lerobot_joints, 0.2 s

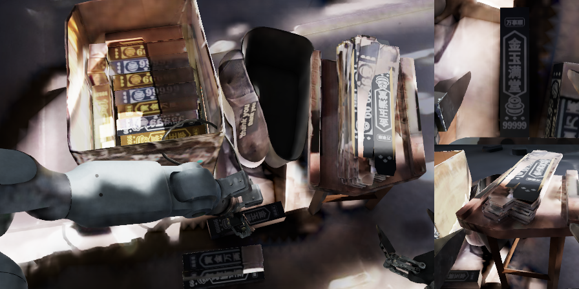R joints -125 72 61 123 31 7 -30, 297 -335 382, 93 24 -26, 25 -97 -2, 101. L joints -4 -69 88 -83 -65 28 2, 392 -74 119, 9 -41 -91, -98 -22 0, 93. Camera 99 15 1215, 40 -2 -92, -5 -100 0
{"right_j1.pos": -124.7, "right_j2.pos": 72.5, "right_j3.pos": 61.5, "right_j4.pos": 122.7, "right_j5.pos": 31.1, "right_j6.pos": 7.3, "right_j7.pos": -29.6, "right_grip.pos": 100, "left_j1.pos": -3.6, "left_j2.pos": -69.1, "left_j3.pos": 87.6, "left_j4.pos": -82.6, "left_j5.pos": -65.4, "left_j6.pos": 28.4, "left_j7.pos": 1.6, "left_grip.pos": 92}

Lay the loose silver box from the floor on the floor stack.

{"right_j1.pos": -124.7, "right_j2.pos": 72.5, "right_j3.pos": 61.5, "right_j4.pos": 122.7, "right_j5.pos": 31.1, "right_j6.pos": 7.3, "right_j7.pos": -29.6, "right_grip.pos": 100, "left_j1.pos": -2.7, "left_j2.pos": -70.2, "left_j3.pos": 88.4, "left_j4.pos": -80.2, "left_j5.pos": -64.7, "left_j6.pos": 26.7, "left_j7.pos": 2.6, "left_grip.pos": 86}
